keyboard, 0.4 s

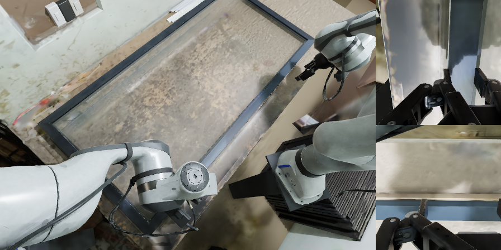R 623 780 591, -15 98 14, -66 1 -75, 88. L 66 819 57, 0 100 -1, -75 1 66, 36. Camera 868, 10 93 36, 99 -10 0

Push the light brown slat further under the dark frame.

L> r8 w1 z16
